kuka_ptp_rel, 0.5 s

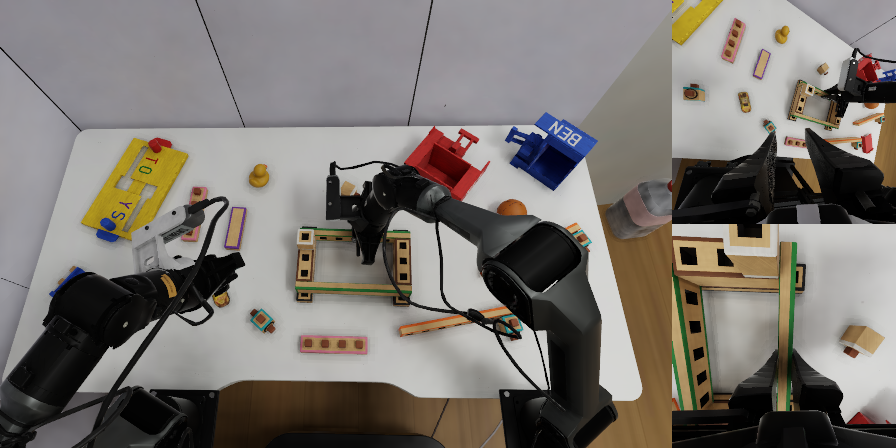R joints 36 125 -86 14 46 -61, 342 -6 40, 2 27 -96, 100 -4 1, 15. L joints -28 52 -46 0 60 -51, 194 208 242, 40 -23 -89, 32 -87 37, 38. Camera 12 8 854, 40 3 -92, 0 -100 -4

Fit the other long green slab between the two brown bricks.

R: PTP_REL {A1 0.00, A2 0.04, A3 -0.41, A4 0.23, A5 0.22, A6 0.20}
R: GRIP(0.0)
L: GRIP(38.1)
